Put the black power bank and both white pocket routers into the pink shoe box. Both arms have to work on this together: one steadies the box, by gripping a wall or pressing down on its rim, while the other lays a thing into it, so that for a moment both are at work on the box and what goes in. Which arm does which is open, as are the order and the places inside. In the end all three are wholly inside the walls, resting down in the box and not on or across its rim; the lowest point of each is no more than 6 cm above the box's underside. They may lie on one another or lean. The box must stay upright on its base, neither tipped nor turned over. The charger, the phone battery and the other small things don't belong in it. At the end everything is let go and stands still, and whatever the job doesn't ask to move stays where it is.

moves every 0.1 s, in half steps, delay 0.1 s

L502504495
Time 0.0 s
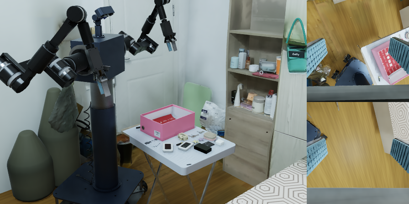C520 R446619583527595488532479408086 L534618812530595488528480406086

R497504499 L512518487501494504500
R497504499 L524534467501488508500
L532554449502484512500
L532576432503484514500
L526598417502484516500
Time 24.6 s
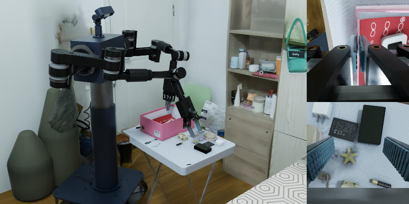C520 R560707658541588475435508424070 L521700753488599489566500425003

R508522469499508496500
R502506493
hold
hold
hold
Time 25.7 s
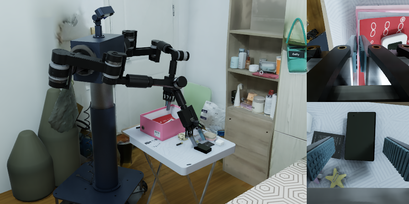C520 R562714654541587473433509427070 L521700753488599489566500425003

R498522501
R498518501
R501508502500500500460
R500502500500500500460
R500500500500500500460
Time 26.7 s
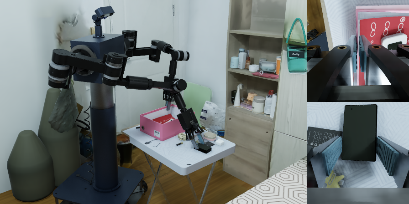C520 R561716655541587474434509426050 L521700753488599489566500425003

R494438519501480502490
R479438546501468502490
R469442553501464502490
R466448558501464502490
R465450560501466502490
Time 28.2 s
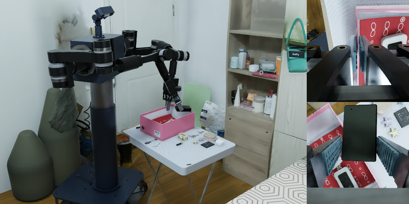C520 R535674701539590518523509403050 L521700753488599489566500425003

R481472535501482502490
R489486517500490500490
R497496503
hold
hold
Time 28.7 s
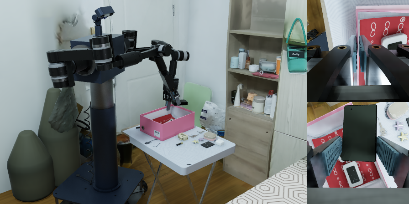C520 R533670706537590521531509405050 L521700753488599489566500425003

hold
R498516507500494500490
R493558526502480499490
R482604548503464497490
R466632562503454497490
R454632571505454496490
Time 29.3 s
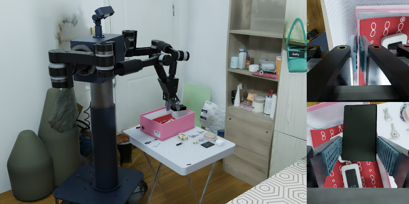C520 R530688714533589530554508416050 L521700753488599489566500425003

R453608563506464493490
R463570544505478496490
R484526519502490499490
R497506503
hold
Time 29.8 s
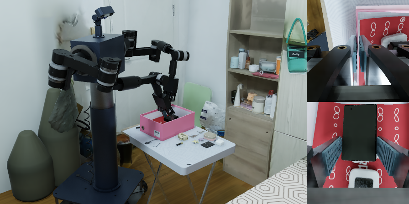C520 R523704723529587539569509428050 L521700753488599489566500425003

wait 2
R498506501
R498514501
R500514500
R500510500
R500508500
R500506500
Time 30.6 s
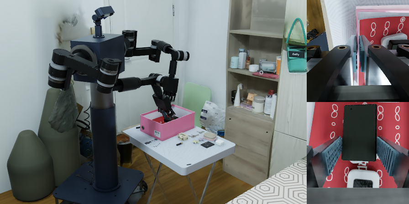C520 R523707723529587539569509428050 L521700753488599489566500425003

R500502500500502500519 L500500500500500500521
R498500501500502500519 L500500500500500500521
R500500500500500500518 L500500500500500500519
R500500500500500500508 L500500500500500500505
hold
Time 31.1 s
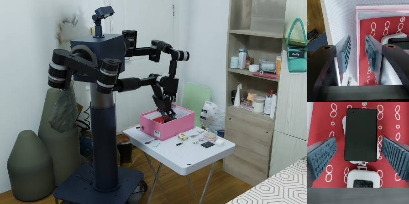C520 R523707723530587539569508428067 L521700753488599489566500425022

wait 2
R500480500 L500484500500500500508
R500458500 L500468500500500500508
R501434502 L500450500500500500520
R502418499 L500438500500500500516
R502414499 L502438499499500498522
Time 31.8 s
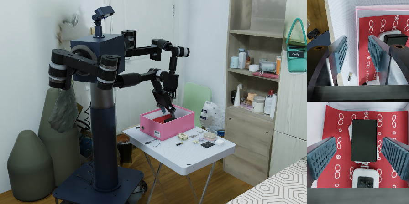C520 R522694725529587540569509428067 L521690753488599490565500424041

R503418497 L502442499499500498514
R502438499 L500456500500500500514
R502456499 L500470500500500500508
R500478500 L502484499500500500505
R500494500 L500496500
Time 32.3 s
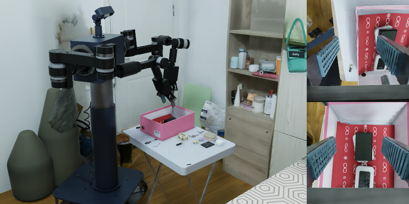C520 R523680724530587539569509428067 L521680753489599490565499424058

hold
hold
hold
hold
hold
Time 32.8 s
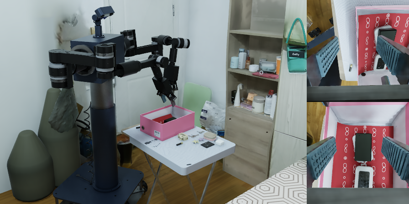C520 R523680724530587539569509428067 L521680753489599490565499424058

hold
hold
hold
hold
hold
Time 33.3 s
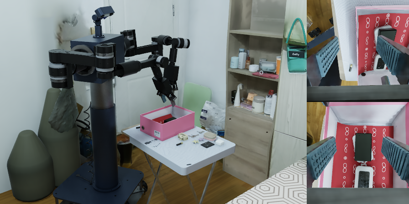C520 R523680724530587539569509428067 L521680753489599490565499424058

hold
hold
hold
hold
hold
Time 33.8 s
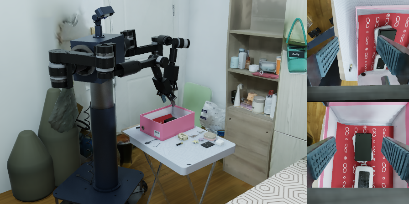C520 R523680724530587539569509428067 L521680753489599490565499424058

done
